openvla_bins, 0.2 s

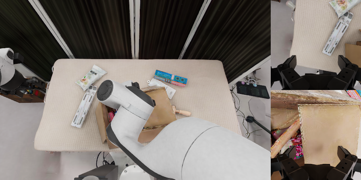R 44 95 715, 42 29 86, 89 -32 -32, 85. L -427 13 595, 0 40 92, 98 -18 8, 85. Camera 862, 0 -40 -92

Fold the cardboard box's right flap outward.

139 132 143 128 128 128 255 128 128 128 128 128 128 255
